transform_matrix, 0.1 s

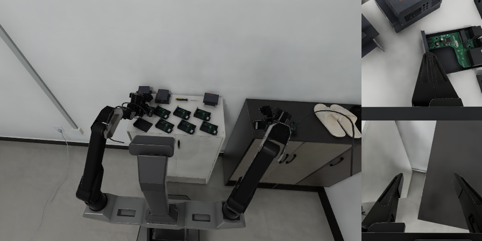R 444 -494 78, 77 15 -62, 18 -98 -1, 68. L 539 118 37, 64 -48 -59, -60 -80 0, 0. Camera -218 -93 934, 60 3 -80, 6 -100 0
right matrix: 0.613 0.180 0.769 0.444 0.102 -0.984 0.148 -0.494 0.783 -0.012 -0.622 0.078; gripper: 0.068
left matrix: 0.474 -0.599 0.645 0.539 -0.358 -0.800 -0.481 0.118 0.804 -0.003 -0.594 0.037; gripper: 0.000

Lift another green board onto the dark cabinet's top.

right matrix: 0.586 0.315 0.746 0.453 0.185 -0.949 0.256 -0.418 0.789 -0.012 -0.615 0.081; gripper: 0.069
left matrix: 0.491 -0.598 0.634 0.537 -0.364 -0.801 -0.474 0.118 0.792 0.002 -0.611 0.034
